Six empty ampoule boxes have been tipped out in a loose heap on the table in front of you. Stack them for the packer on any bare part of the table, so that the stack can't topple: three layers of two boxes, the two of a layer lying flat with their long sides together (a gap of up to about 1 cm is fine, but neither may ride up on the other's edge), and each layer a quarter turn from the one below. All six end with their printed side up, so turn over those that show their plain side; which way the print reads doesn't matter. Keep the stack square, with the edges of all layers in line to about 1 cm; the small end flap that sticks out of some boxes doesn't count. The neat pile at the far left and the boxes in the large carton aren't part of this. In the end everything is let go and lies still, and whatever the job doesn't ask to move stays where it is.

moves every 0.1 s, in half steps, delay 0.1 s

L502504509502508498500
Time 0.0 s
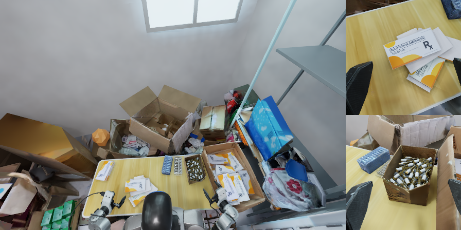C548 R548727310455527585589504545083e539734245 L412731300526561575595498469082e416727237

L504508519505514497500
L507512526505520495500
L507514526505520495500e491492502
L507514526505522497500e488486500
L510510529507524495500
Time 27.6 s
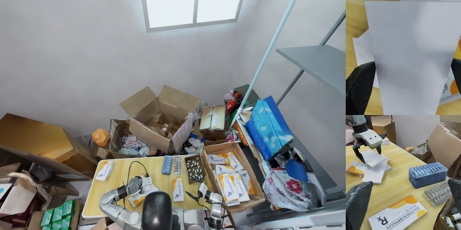C548 R516732312413515548548499588083e543732246 L436764318505599514527512404075e406702284

R467502501505484505500 L525470497509508467490
R467502501505484503500 L533472497510510463490
R467506501504484501500 L539472498512510464490
R467506501504482501500e510500520 L537472497512510464490
R467506501504482501500e512498521 L537472499511510466490
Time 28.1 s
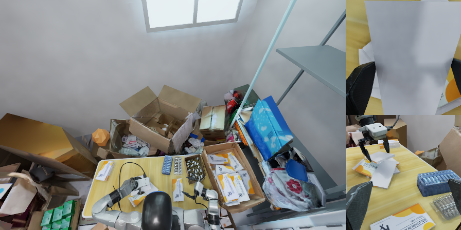C548 R509733313408511538538497593083e545732250 L440759317529594519526512404075e403698275

R467504499504482503500 L535472497511508466490
R467500501505484505500 L533472499511508466490
R467502501505484503500 L533472497512506464490
R467504501504482503500 L535472499512508464490
R467504501504482503500 L533470497512506464490
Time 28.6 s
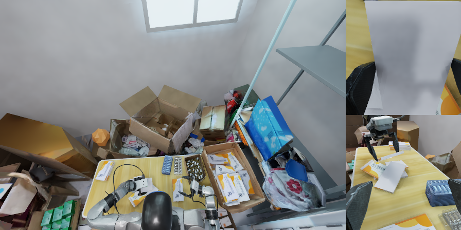C548 R502734313404509527526495596083e546733255 L447754316552582523523512404075e402695269

R467504499504482503500e507500526 L531472498509506465490
R467506499506484501500e507498526 L529472496509506465490
R465504499505482503500 L530474494509506465490
R465500503505484505500 L528474491507506465490
R467502501504482503500 L528474493507504465490
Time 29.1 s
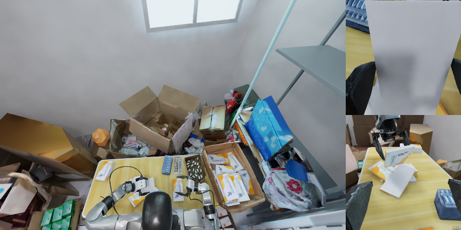C548 R496735314401507515514492599083e546734261 L453748315571565525522514403075e401695267

R467504499504482501500 L526474493507504465490e498522491
R467504499506482501500 L528474491508506463490e497526493
R467504501505484503500e499500533 L529464500513506464490
R467504501505484503500e501498535 L527458506515506464490
R467502499504482503500 L525468497511504466490
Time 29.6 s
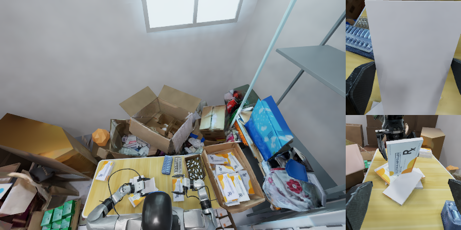C548 R489737314400507503502490599083e544735267 L458744314586544526521515403075e401699266

R476498499503488505500 L517480497505502476490
R478498500504488503500 L515482495504502478490
R477498501504488503500 L516482493502504478490
R477498501504488501500 L516482493503504476490
R480500500504490501500e501494525 L513484495504502478490
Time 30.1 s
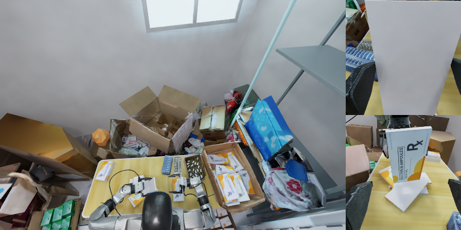C548 R484737314400505495494489599083e543735272 L462739314593528525521516403075e401703267

R482500500504490501500e503492525 L513486495504502478490
R482498500504490503500 L514486493502502478490
R481494502503492505500 L511486494502502482490
R483494503503492505500 L509488494501502484490
R484494501504492503500 L509488494501502484490
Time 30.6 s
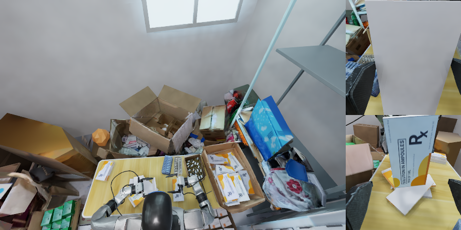C548 R481738314401505488488488598083e543735276 L465737313596515524521517404075e402708267

R485496501504492503500 L509490494501502486490
R487496502506492501500e502492521 L509490496501500486490
R487496503505494503500e504490521 L509492496498500487490
R487494502504494503500 L509492496498502487490
R489492502501496504500 L505494497498500489490
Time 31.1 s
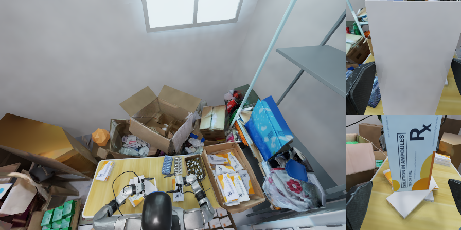C548 R479739314401505484484486598083e542734279 L466735313597507522521517404075e403711267

R491492502504496503500 L505494495500500490490e504516493
R491492504504496503500 L505492495500500490490
R489492504504494503500 L507488497502502488490
R487494503504494503500 L507490497502502490490
R487494502504494503500 L509490496502502488490
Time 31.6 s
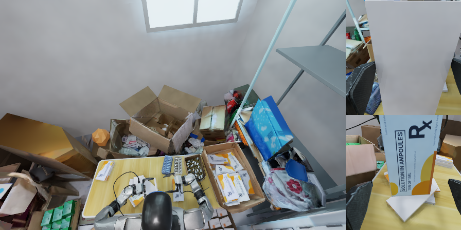C548 R478739314402504482481486597083e542734280 L468734312598501522521517404075e403713267

R487494502505494503500e500490520 L507488495502502488490
R489494502506494501500e502488521 L507490495500502488490
R491492502504494503500 L505492497500500490490
R491490502 L502494498500500492490
R495490503 L500496498
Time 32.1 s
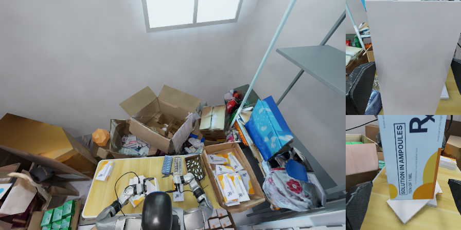C548 R476740314402504479478485596083e541733283 L469733312598495521521518404075e404716267

R495490503 L500496498
R495488503 L503496496
R495488503 L503496496
R498492502 L503496496
R498494502
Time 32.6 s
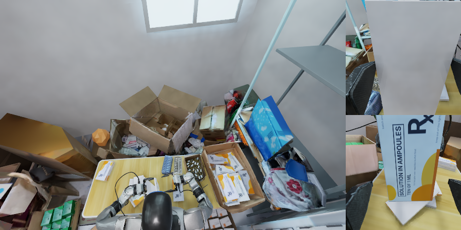C548 R476739314403504478478484596083e541733283 L469732312598494521521517404075e404716267

R498496500
hold
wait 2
R493502494502508502500
R484502489503516505500
R477504485505520503500
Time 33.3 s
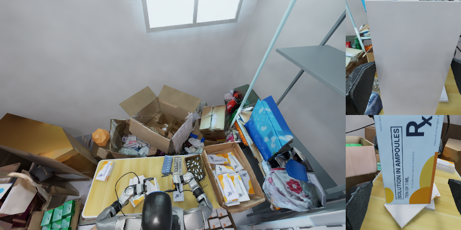C548 R475739313402502482482484597083e541734282 L469732312598494521521517404075e404716267

R474504487507520504500
R471504490506512501500
R471504492504504501500
R480504498
R487504503
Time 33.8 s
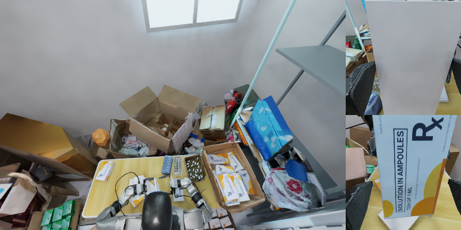C548 R469738312400499490490479597083e540736278 L469732312598494521521517404075e404716267

R494504509
R496506509
R495506505499496496500
R493506503499492496500
R492508498497488495500
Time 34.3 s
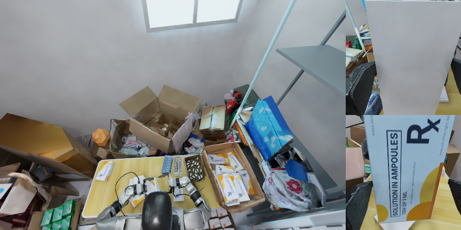C548 R468738313401501488488478597083e538736280 L469732312598494521522517404075e404716267

R491508496497488495500
R493508494497490495500
R493506493496492497500
R497506493498496498484
R499504496498498498484
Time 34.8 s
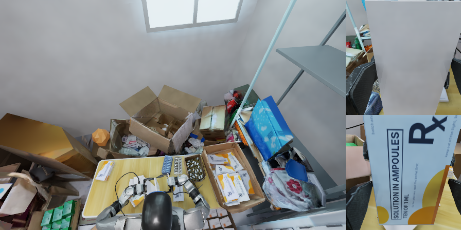C548 R466738312402502481481479596076e537735283 L469732312598494521522517404075e404716267

R500504500498500498491
R500504500498500498491
R500504500498500498491
R500504500 L500500500500500502514
R500504500 L500500500500500502507
L500500500500500500505
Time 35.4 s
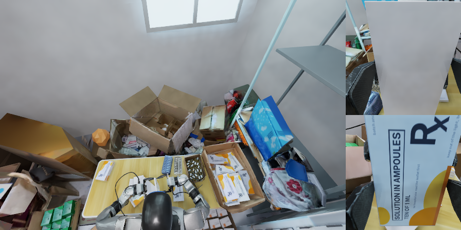C548 R466739312402503481480481596076e537735283 L469732311598494520521517404080e404716267

hold
hold
hold
R506500501 L490502500
R510500502 L478502496
R518502502504496499490 L470500496501500504500
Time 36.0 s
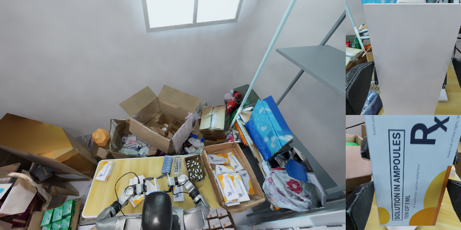C548 R467739312402504480480480596076e538735284 L468732311598494520521516404081e404715267

R525502505507494495490 L466500497502502509500
R527508510515488487490 L467502499504506519500
R525512509522484480490 L467506499505508527500
R519520508525480477490 L469510502505510534500
R517528506526480475490 L470516506505510534500
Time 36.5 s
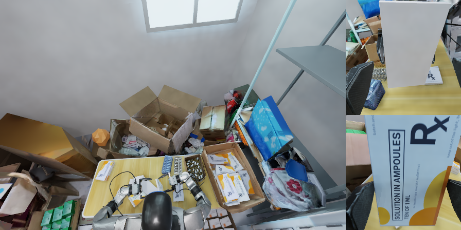C548 R471741313406517472468471590076e539732287 L461734310598509515513521403081e402710266

R512532502526480475490 L474520509505510536500
R512536502526480475490 L475524511505510538500
R509536504526478473490 L475526511505510538500
R509534504526478473490e499472535 L475528513505510538500
R509534504526480473490e499470533 L475530513505510538500
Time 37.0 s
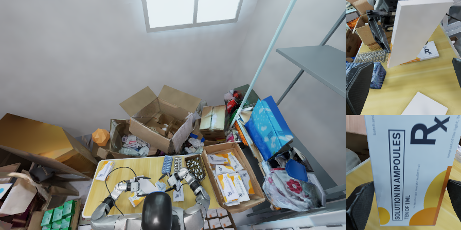C548 R473747314417541462447462576076e538728294 L456738312594533507498527404081e402705269

R510534502526480475490 L474528515507510538500
R505534503526480475490 L472528515507510538500
R509532506526480475490 L472526515507510538500
R509532506526480475490 L472528515505508538500
R509532508526480475490e490474527 L474526515505508536500
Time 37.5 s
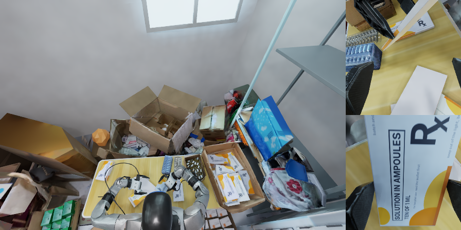C548 R475754314433563460429461558076e536723300 L451744314582557501482528406081e402703272

R507530507528478473490e490472527 L474526515505510536500
R509532506528478473490 L474526515507510536500
R509532506526480475490 L474528515507510538500
R507530507528480475490 L472528515505508538500e505510513
R506528509528480475490 L475526513505510538500e505512515
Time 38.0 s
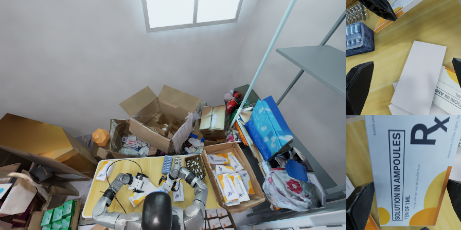C548 R477761315453581465413466537076e534719304 L446750317565576497467525409081e403703275

R506526509528480475490e484480519 L476520518507508536500
R504516509518486483490e491480516 L480510516507506526500
R505516507517488485490 L483510513506506522500
R505518507518490483490 L483514511505506524500
R502516509520490484490 L483514513505506524500
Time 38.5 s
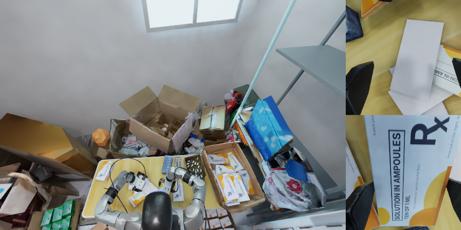C548 R478765315470592474405475521076e531717307 L443753319548588497457520412081e404705278

R502514511517488485490 L485512511506506522500
R504514511517490485490 L485512511504506521500
R502512511517490487490e487484512 L485510511504506521500
R504510511515492487490e489484512 L488510510505506517500
R502510509512492490490 L488508508505504515500
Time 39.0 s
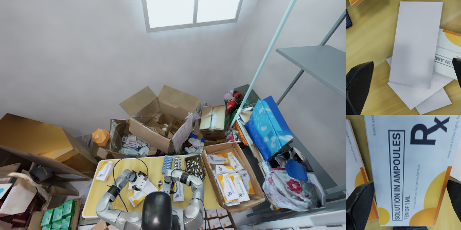C548 R479768316482597483402484509076e528716308 L440756320535594496450515415081e405705280

R501510506510494490490 L490508508505504515500
R500508508512494492490 L492506511505504515500
R498504510512494492490 L494506509503504513500
R500504510512496492490 L494504509504502511500
R498504510512496492490 L494504509504502511500e502488511
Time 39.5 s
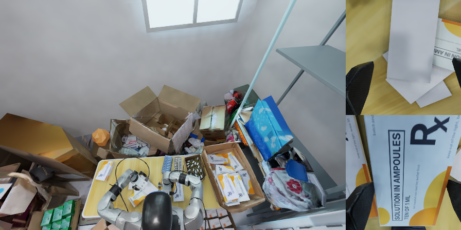C548 R479771316489599488401490502075e526715309 L439758321526597497446511416081e405706281

R498502510509498496490e492486509 L494502509504502509500e502486509
R500502510509496496490e492484511 L495504505502502509500
R500502508507498495490 L493508503502502509500
R499506506507496493490 L494506507504502511500
R496504507509496494490 L496506509506504511500
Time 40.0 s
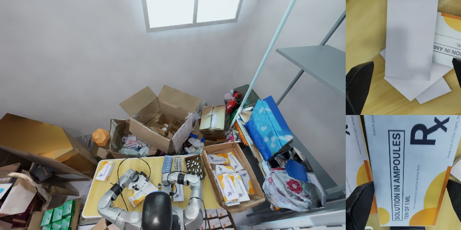C548 R479772316494600492400494498075e525714310 L438760321520598497444509417081e406705283

R498504510510496492490 L496504509506504511500
R500504512511496494490 L494504509506504511500
R498504512511496494490 L494504509504504511500
R500500512509498496490 L496500509504502509500
R498498510e493490505 L498498508503500505500
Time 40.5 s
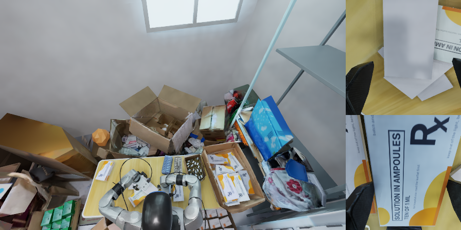C548 R479774316499600497400499493075e523714310 L437762322513599498441506419081e406705284

R498496510 L498496508
R498496508 L498496508
R497496505 L498496508
R496496507 L498496508
R497496505 L499498506
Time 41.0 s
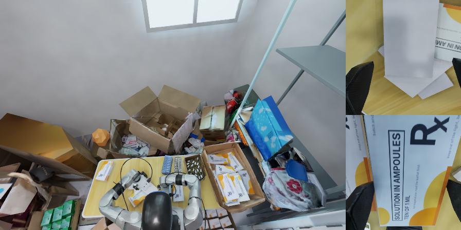C548 R480774317500600499400500493075e522713311 L437761322512599499441507419081e407705284

R499498506
R499498504
hold
hold
hold
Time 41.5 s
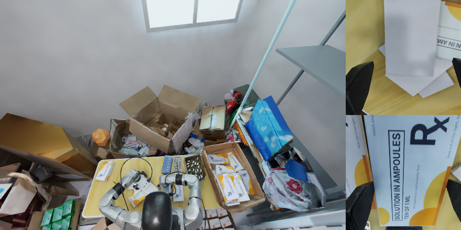C548 R479774318500600499400500493075e522713310 L437761323512599500442507419081e407706284

hold
R500508498 L500508500500500502500
R499516494 L500520502499502504500
R502524490500498500490 L498528502499502506500
R503528486 L496532499498500508500
R504528491 L493532496498500508500
R503528495 L491534496499500506500
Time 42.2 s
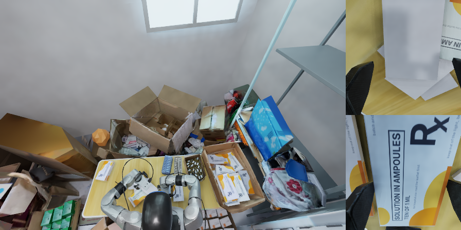C548 R479777316499600499400498493075e522714310 L437766323508600499440504420081e408708286

R505524497 L488534498
R505520495 L490532498
R506514493498496498514 L496524501
R504510493498496498507 L502516502
R505502487499496485505 L505510503
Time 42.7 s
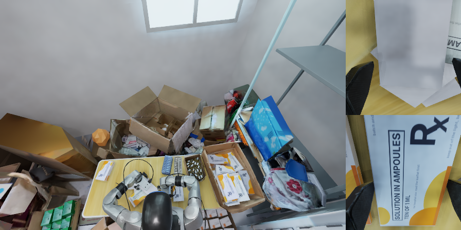C548 R479779317499600499400499493081e520716309 L436771324507600499441504420081e409710287

R504498482501498476500 L505506505
R504492480502498468500 L501506504495498505500
R506492481501500467500 L498508500490498508500
R517496487500500478500 L496510497488496510500
R528500493500502488500e502484509 L493512494488496510500
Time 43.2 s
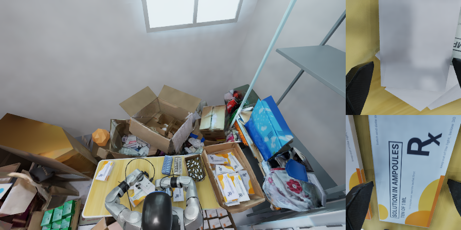C548 R478778314516599500402516492081e515715310 L437772326505600496441500419081e411711289

R533502499e516480511 L491512494491496506500
R528504493 L491510492493498505500e504490511
R516498491 L493506494495500503485e502486509
R506486493 L498506491494500501485
R502480492496498499500 L498496489496498501491
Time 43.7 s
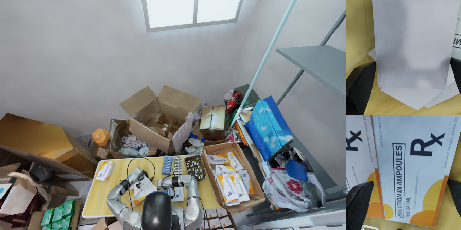C548 R483776314518598501402518493081e517712311 L436773326501600493442494419076e412710291

R501480494495502503500e502474511 L500484490496498501491
R499480496488508510500e512472511 L496478489497498495491
R500482492483514515500 L490476490498498491490
R500484488478516520500 L484476491496496479490
R494480491477518524500 L486478489496494471490
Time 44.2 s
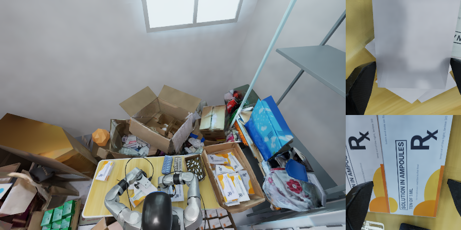C548 R483772315510599493401510501081e520708313 L433769324504600491443495418075e410708289

R492480488477518524500 L488478489495492462490
R492480490477518524500 L487476491495492462490
R493480494477518522500 L496474491496492460490
R491480494477518524500 L502472490496490460490
R491480494477518524500 L514472491496490460490
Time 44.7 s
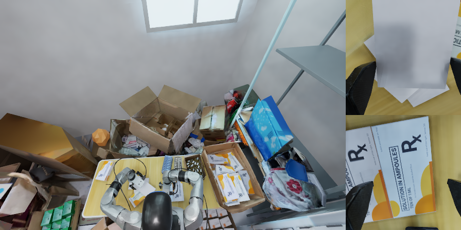C548 R482767314491597477401495514081e527707312 L431764322530595488448506415075e407706285

R493478494477520524500 L526476491498490461490
R493478494477520524500 L532480492498488461490
R493478494477520524500 L532482492496488460490
R493476496477520524500 L533480497496488460490
R493476496477520524500 L533480497496488460490
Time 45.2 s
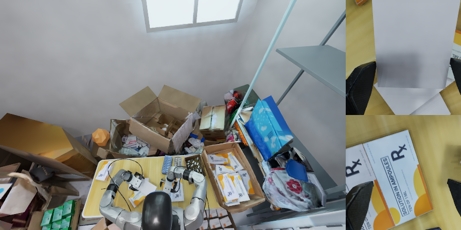C548 R481763313471589464407482531081e533708310 L437761320555583488457516411075e407708283

R492476498479520524500 L534480495497488463490
R492476498479520524500 L534482495497488463490
R492474498479520524500 L535482497498490461490
R492474498477520524500 L535480499498490461490
R492474498477520524500 L531480496498488461490
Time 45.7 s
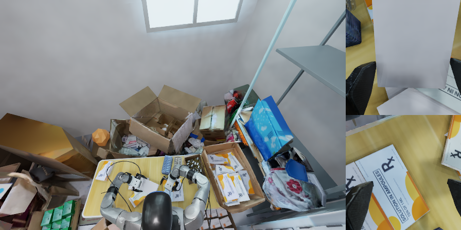C548 R480758313452576457416474548081e537710308 L444758318575565491469523408075e407712281

R492474500479520524500 L529480496495488462490
R494474501479520524500 L531480496496488460490
R494474499479520524500 L531480498498488461490
R494474501479520524500 L529480496497488463490
R494474501479520524500 L529480496497488463490e505518495
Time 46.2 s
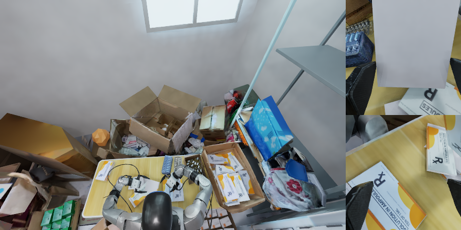C548 R479753313434560455429470564081e540712305 L451755317590543495483526405075e408717280

R494474501479522524500 L529478496497488463490
R496472501477522524500 L530482494495490462490
R496472501479520524500 L528484493493488462490
R492472498479518524500e511524478 L527486495495490462490
R496480499486512518500e508518481 L515488497497492475490
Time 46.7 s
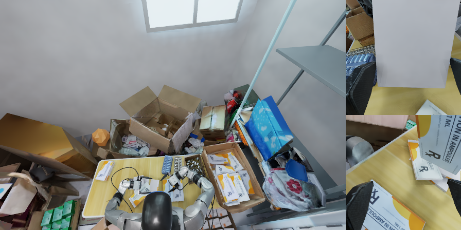C548 R478749313418541459446471579081e543715301 L458751316599517501497526404075e410722278

R496480501487512516500 L515488499497492477490
R494480499487512516500 L513490497497492477490
R495482495484512517500 L517488495497492475490
R496482497487512516500 L515490495497492477490
R498484498487510514500 L513492495496494479490
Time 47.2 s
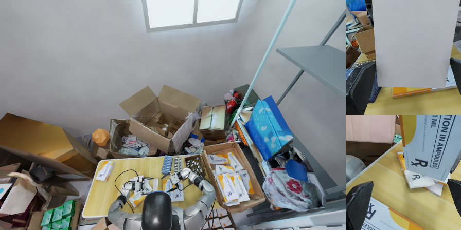C548 R477745314411529464457474586081e545718298 L462749315600501506505525403075e413727277

R498484498489510514500 L515490495496494479490
R498486498489508512500 L511492496497494483490
R499486496491508513500 L509494496495494485490
R499488496492508511500 L511494494497496483490
R499488496492508511500 L511494494497496483490
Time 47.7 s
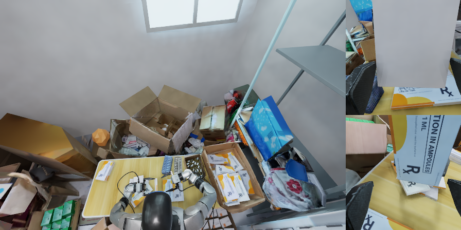C548 R476743314407519469465476591081e546719296 L465748315599489510512523403075e415730275

R499490496492506511500 L509496494497498485490
R499490496492506509500 L507496495496496489490
R499492496492504509500 L507498495496496489490
R499494496494502507500 L505498495496498491490
R499494496493504507500 L507498493496498489490
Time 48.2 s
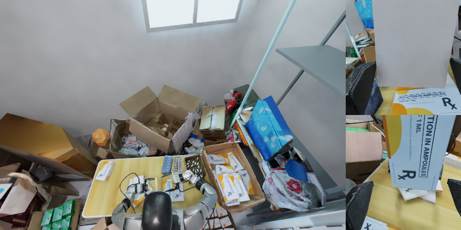C548 R476741314405513472470479593081e547720295 L466746315597481512516522404075e417732275

R499494496493504507500 L506498493496498491490
R499494496493506507500 L507498493496498489490
R499492496493506507500 L507498493496498489490
R499494494492504509500 L509496494497498487490
R501492494492504509500 L509498494496498489490
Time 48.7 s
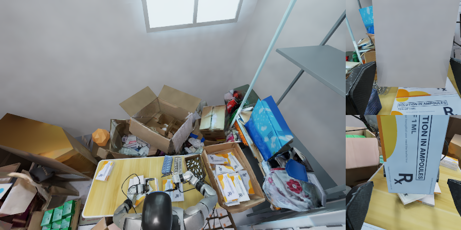C548 R476740315403508476475481595081e547720294 L468745315596475513519520404075e418734274

R499492496492504509500 L509498494497498487490
R501496496495504505500 L506500493496498491490
R499496496495502503500 L503502495497498495490
R499498494 L501504494
R501500494 L501504494
